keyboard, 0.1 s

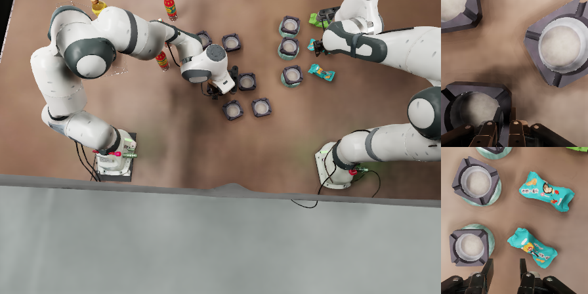R 450 1028 607, 0 100 0, 98 0 19, 36. L -21 1168 476, -2 100 -3, -6 -3 -100, 12. Camera 1210, 0 98 18, 100 0 0

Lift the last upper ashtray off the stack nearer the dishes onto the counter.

R> x1 L> f1 x12
